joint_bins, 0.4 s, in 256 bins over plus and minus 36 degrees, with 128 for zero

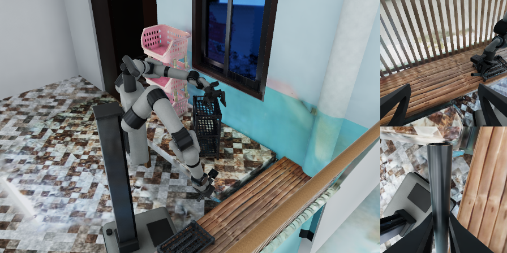R joints -47 66 -101 -87 66 -6 -14, 269 -269 181, 27 46 -85, 56 -79 -26, 16. L joints -47 52 -48 -109 46 8 -50, 456 -17 527, 1 -93 -38, -100 1 -5, 81. Camera -291 -1429 1482, 31 76 -56, 93 -38 0

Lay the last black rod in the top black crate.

131 150 91 133 138 168 170 0 128 128 128 128 128 128 128 232
